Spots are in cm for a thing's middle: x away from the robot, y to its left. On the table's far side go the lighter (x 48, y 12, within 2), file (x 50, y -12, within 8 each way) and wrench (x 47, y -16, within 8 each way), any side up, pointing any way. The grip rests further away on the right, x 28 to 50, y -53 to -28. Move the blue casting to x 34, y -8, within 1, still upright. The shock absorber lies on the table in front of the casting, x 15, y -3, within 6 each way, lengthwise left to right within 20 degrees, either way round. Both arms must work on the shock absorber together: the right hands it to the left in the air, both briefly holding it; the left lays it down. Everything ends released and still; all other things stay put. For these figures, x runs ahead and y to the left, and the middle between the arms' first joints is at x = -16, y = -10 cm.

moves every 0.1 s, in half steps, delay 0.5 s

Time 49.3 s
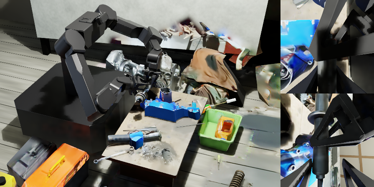C535 R511767653592529527533407487055e453736565 L515774661483590461407500538030e523727758

R384504435509518531495 L450522549490502480490
R391508425510522533495 L442526551486504473490
R403516417508522533500e382450452 L446538539486502473490
R409524410510524537500e379432456 L454544526486502473490
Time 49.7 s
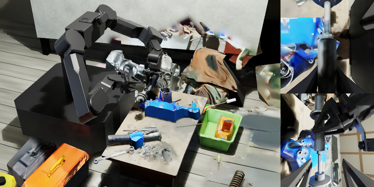C535 R497761647592532522536408483056e442733559 L517775661487591461407503536030e522728760

R424526398510528533500 L464550513489502481490
R433524401509526531500 L466552506491504488490
R438534397508526533500 L477536502496502495490
R443534398512526532500 L488526502
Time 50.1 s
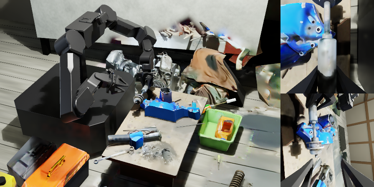C535 R478760633588546513548418470051e424726550 L511784671507589455409524534030e514732769

R451536392509526531500 L498522501
R461536384506528528500 L497522497
R469536377507528525500 L492516496
R469540373507528525500 L489506493
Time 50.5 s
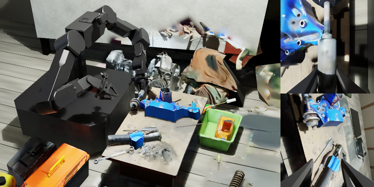C535 R466764615578562505557433452051e405710544 L507793673516585450413537533030e508738773

R474540362505528526495 L490496491
R475542364509528524495 L490496491
R476540355508528521500 L490502491
R468544352509528524500 L491510493
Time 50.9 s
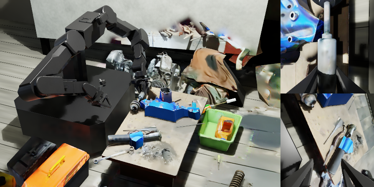C535 R458769601566575505560452436051e393693543 L508797674517585451413536533030e507739774

R470544347508530522500 L492514496
R472542344508530521500 L496516501
R467544348508526521500 L498510501500500500525
R467544350508524516500 L498506501500500500525
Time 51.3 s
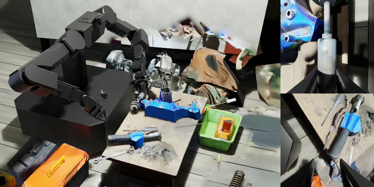C535 R454776582553584508556472422046e385681545 L507798674517585450413536533030e507739774

R474542373505520513500 L498506501502500499522
R477540393502518510500 L498510507504500500505
R483522438500512506500 L499510509
R485512461496508506500 L500510511
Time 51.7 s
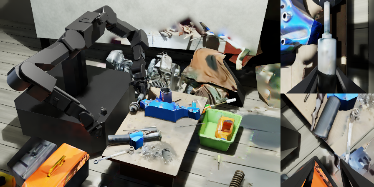C535 R448784557540591513545493411046e383680546 L507799673516584449413537533031e506740773

R487504483 L501510508
R490502491 L501510508
R491502493 L500508506
R491502493 L500504504
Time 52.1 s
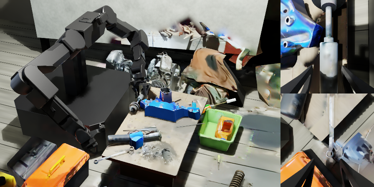C535 R446790542536592515538500408046e386682545 L506799672516584448413537533052e506741773

R490502491 L501502504
R490502491
R492502495
R493502498
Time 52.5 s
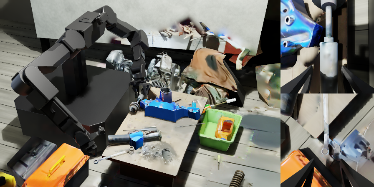C535 R446791540536592513537499407046e386683545 L506799672516584448413537533053e506741773

R494502500
R496502501
hold
R501520504 L496482512
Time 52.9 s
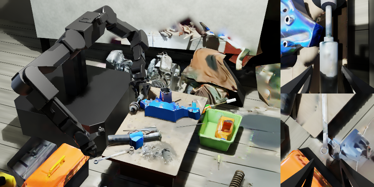C535 R445791539536593513536499407046e387683545 L506799672516584448413537533053e506740773

R505540509 L491464522
R505556513501500502506 L491448533
R502564523504498505506 L492436531
R502558516 L508428527496496500500
R505552509 L520426525496494501500
R503544507 L551434515497492499500
R501536508 L572444505497490499500
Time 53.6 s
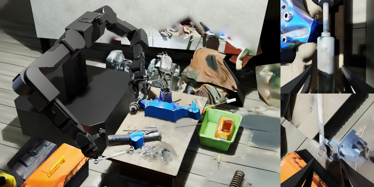C535 R448795539538592512535498406047e389686544 L505796676515585450412535533053e506737776

R498532507 L600460494498484501500
R496530508 L621476491500480504500
R495522508 L635492484501476504500
R492514507 L633496474500476504500e527510458
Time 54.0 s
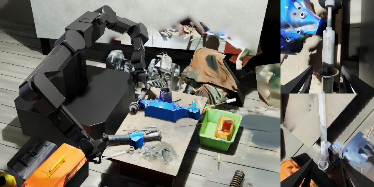C535 R450804541537592513535499406050e395692543 L507784681514585450410532529053e507730782

R491510505 L622502467496478508500e529518451
R491510504 L627506469496476508500
R491510504 L629506473499474509500
R491510505 L627506469497474510500
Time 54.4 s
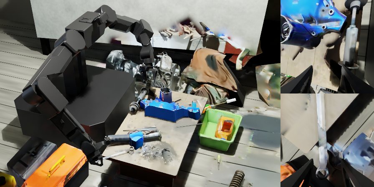C535 R452807541537592513534499406050e397695542 L526778680516586451406529519053e511725780

R494508507 L625510468496478508500
R498504505 L624514471496478508500
L621518474496478508500
L616524478498480507500
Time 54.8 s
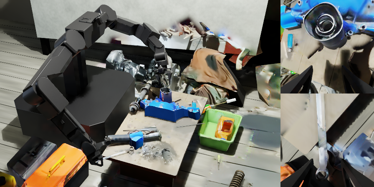C535 R451807541537592513534499406050e398696542 L547779674516586452403522506053e517726770

L591532487500482506500e521504430
L568536494501486504500e512506442
L533526498499492503500
L515514505
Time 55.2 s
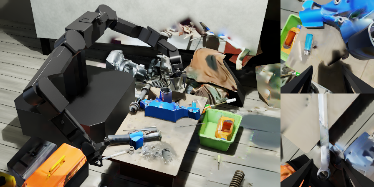C535 R451808541536592513535500406050e398696542 L566781667517586451402517495053e523726759

L508500504
L505498502
L507498502
L507498502
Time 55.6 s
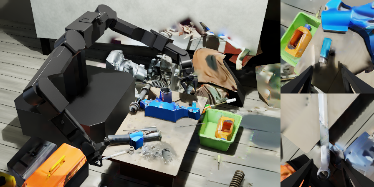C535 R451808541536593513535500406050e398696542 L581787664518586452402513486053e527727747

L504498500
hold
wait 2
R500500500500500500460
R500500500500500500460
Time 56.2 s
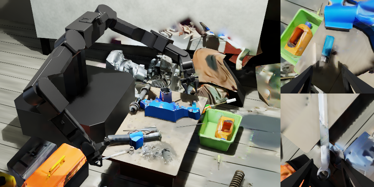C535 R450808541536593513535500406050e398696542 L582788664519586452402513486053e527727746

R500500500500500500463
R500500500500500500479
R500500500500500500479
R500500500500500500479
hold
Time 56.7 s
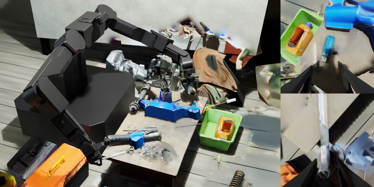C535 R450808541536593513535500406030e398696542 L582787664519586452402514486053e527727746

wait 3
R500478500
R500456500
R506436500
R510420492498502494490
R537408497498504490490
R553406510499504492490
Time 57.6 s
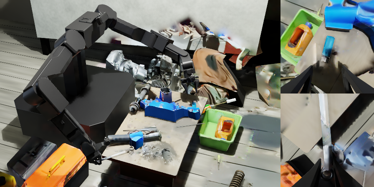C535 R450808541535593513535500406022e397695542 L582787664519586452402514486053e527727746

R578414531499504492490
R597420543499504492490
R609432557502502493490
R617444561501502491490
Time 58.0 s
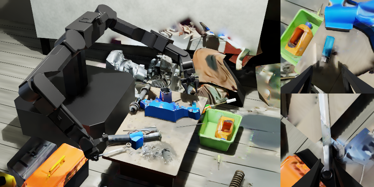C535 R448799542531594512535501406022e393690543 L582787664519586452402514486053e527727746

R625456573503500490490
R621460572504500492490
R618464565502500495490
R617468563502502495490
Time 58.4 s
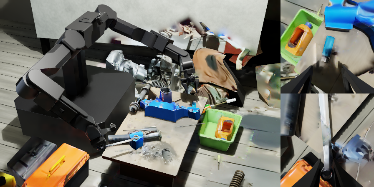C535 R457789546529595509530499405022e391687544 L582787664519586452402514486053e527727746

R620470564502504493490e578554503
R617472563502504495490e582554508
R616480564502504495490
R605492557500504500490
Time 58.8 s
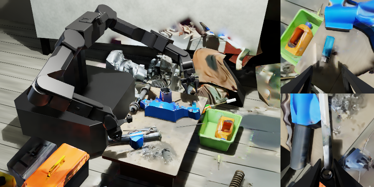C535 R479784559528596507527499404022e403695542 L582787664519586452402514486053e527727746

R607492547499506498490
R614486543499508496490
R610496544497506499490
R612502542497506499490
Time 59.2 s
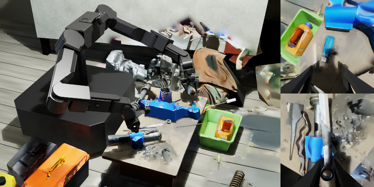C535 R499781571528596507525500403022e418704543 L582787664519586452402514486053e527727746

R608516537497508499490e592538553
R602526532497508499490e586538560
R585540528502510499490
R564558517501508502490
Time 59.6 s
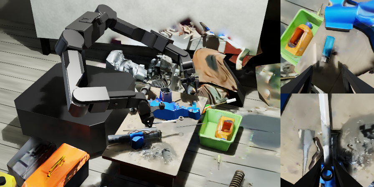C535 R517784584526596507522501402022e438713548 L582787664519586452402514486053e527727746

R535560497499508503490
R515556488497508503490
R503540486
R502528489
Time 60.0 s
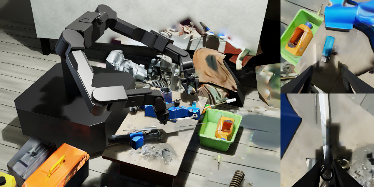C535 R539789596526596505519500402022e457721560 L582787664519586452402514486053e527727746

R506512493
R504508494
R504504494
R502504493
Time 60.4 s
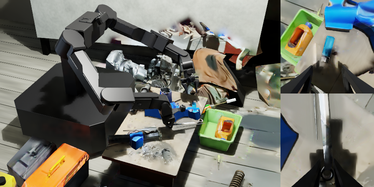C535 R543800596525597504516500401022e464725566 L582787664519586452402514486053e527727746

R502502495499500498516
R502500495500500500516
R502498495500500500515
R504498494
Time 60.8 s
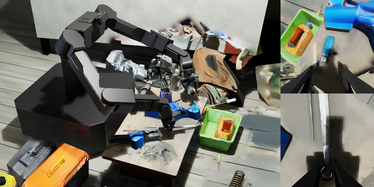C535 R543802596525597504516500401022e464727568 L582787664519586452402514486053e527727746

R504498494
R502498495
R503496497
R504496499
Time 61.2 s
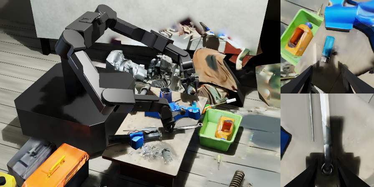C535 R543803596525597504517500401036e464727568 L582787664519586452402514486053e527727746

hold
hold
hold
hold
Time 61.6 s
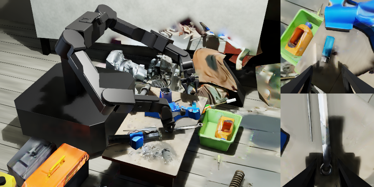C535 R543803596525597504516500401037e464727567 L582787664519586452402514486053e528727744

R496478500 L506516487500496500500
R489456498 L512534474500492500500
R480430497502500495500 L511548466501494502500
R477408489504500492500 L511552477
R456404478507500489509 L512550493
R438408476510498486509 L513542500505496502500
R408426472512498487513 L510534498
R398444466512500487509e371486441 L507530497
R384472469514500491511e362492451 L505520502
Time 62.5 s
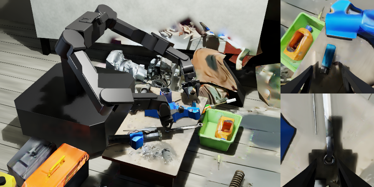C535 R539795595523597504515500401037e459724563 L584793657521584451402514483053e528728738

R380486470514500491507 L504512509
R382486463511502489510 L502508510
R382486459511502489507 L501506508
R381496461512502491507 L501506508
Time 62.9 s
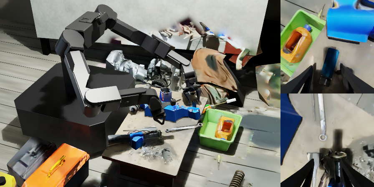C535 R525780588533594509514505401052e441717551 L586799654521585451403514482053e529729732

R380500459510504492500 L501506508
R385506460507504495500 L501512508
R388512458505502496500 L503518507
R417522471506502498500 L500520504
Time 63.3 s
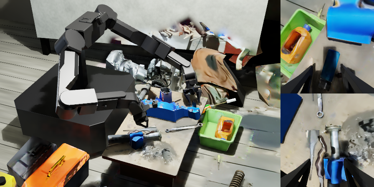C535 R504778581541590518514513402063e416712545 L586800654521585452403513482053e529729730

R434536478503504503500 L497518499
R463526492 L494512496
R478516493 L492512496
R492504496 L492510495
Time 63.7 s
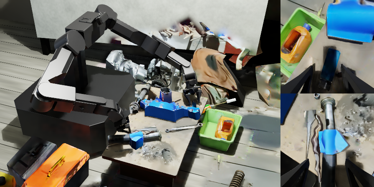C535 R483779573549584523515518403066e398701543 L586801656521585452403514482053e529729730

R492502496 L492510495
R492502495 L492510495
R492502496 L493508494
R493502498 L493508494
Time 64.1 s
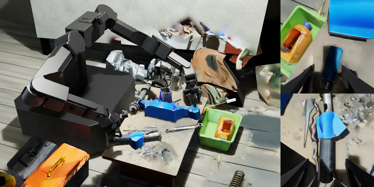C535 R476783571549584525514520403066e393696543 L587802656521585452403514482053e529729729

R495502498 L493508494
R495502498 L493508494
R497500497 L493508494
L492508495
L492508495
L492508495
L492508495
L493508494
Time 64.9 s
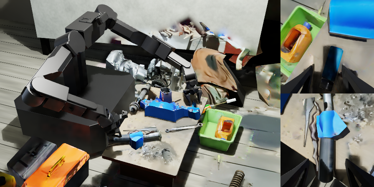C535 R475783571548584525514520403066e393696543 L587802656521586453403514482053e529729729

L492506495
L492504495
L492504495498502501460
L493504494498502501460
L493504498501502502460
L498504505501500502474
L500502504500498500474
L500502506501498502474
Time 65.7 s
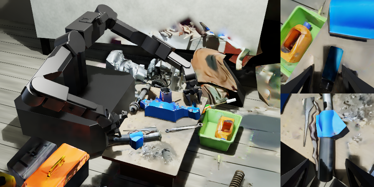C535 R475783571548584524514520403066e393695543 L587802655521585453403514482040e529729728

L495502504
L500502504
L500502504
L500502504
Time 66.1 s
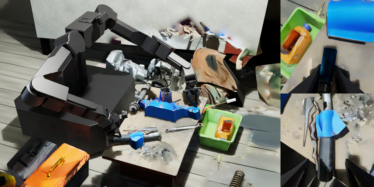C535 R475783571548584524514520403066e393695543 L586802655521585452403514482026e529729728

L499502503
L498504501
L498504501
L499504503
L499502503
L499504503
L498504501
L498504501
L499502503
L500486506
L503468507500498500490
L517462528499488498490
L532456541496478495490
L542450544495470493490
L543448540495468493490
L535456532493472494490
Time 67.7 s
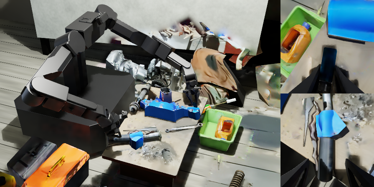C535 R475783571548584524514520403066e393695543 L586802656520586454403512481026e529729729

L535466530493476494490
L527486522496482495490
L521502511496484495490
L515506499497492497490
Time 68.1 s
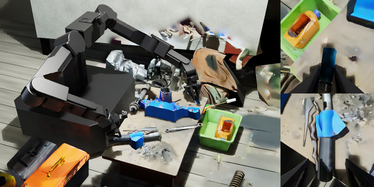C535 R475783571548584524514520403066e393695543 L591800667528588461408512463026e527731738

L511506494
L513496489
L510490486
L508492488
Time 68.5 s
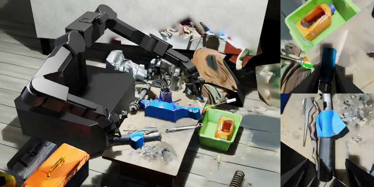C535 R475783571548584524514520403066e393695543 L595800674536587465416513447026e525733742

L508492488
L508492488
L507492489
L507492489
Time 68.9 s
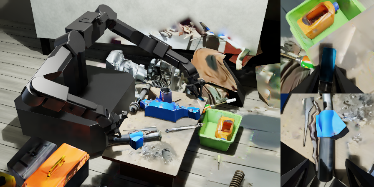C535 R475783571548584524514520403066e393695543 L596802675536586465417512445026e525734741

L507492489
L505492490
L504492492
L505492490
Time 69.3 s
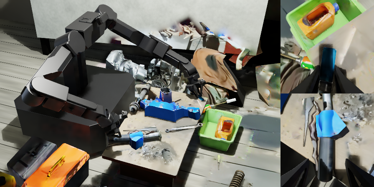C535 R475783571548584524514520403066e393695543 L597802675536586464417512445026e525733741

L503492490
L504492492
L503494497
L504494499
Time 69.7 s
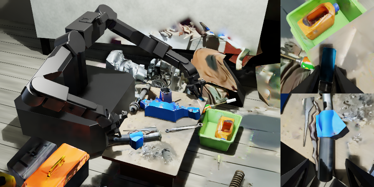C535 R475783571548584524514520403066e393695543 L597802675537586465417513445026e525733741

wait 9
L500498500499500498525
L500498500499500498525
L500498500500500500522
L500502504500500500505
L501500502
hold
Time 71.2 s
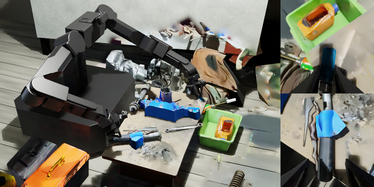C535 R475783571548584524514520403066e393695543 L597802674537586465417513446027e525733740

hold
hold
hold
hold
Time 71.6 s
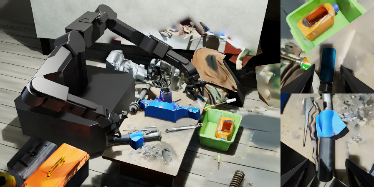C535 R475783571548584524514520403066e393697543 L597802674537586465417513446049e525733741

hold
R507522506 L492486507
R513544512 L485472512
R515556518 L482454515
R518556530 L480456516
R512538521 L484464508
R507528512 L486470503
R504524511 L487474505
R505524513 L490476508
R504522516 L493480509
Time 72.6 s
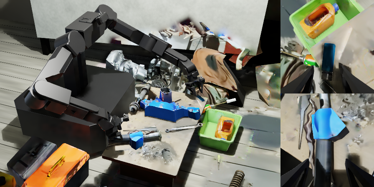C535 R478790572548584524513520403066e396701543 L594796677537587466417515446049e524733746

R503520514 L491482505
R503522514 L489486506
R505522513 L490488508
R506524515 L492488512
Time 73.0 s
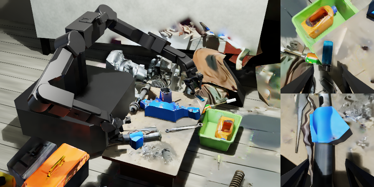C535 R480793572549584523512520403066e398704543 L593791678537586466417515447049e523732750

R503520514 L493492509
R500514513 L496494506
R498510511 L495498504
R498510511 L497498503
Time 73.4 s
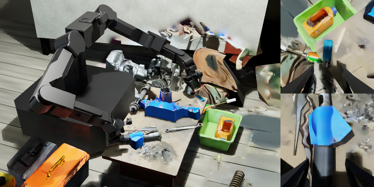C535 R481796573549584523512520403066e399707543 L591788679538586465417515447049e523732753

R498510511 L498498505
R498510511 L498498505
R499506509 L500500504
R498504505
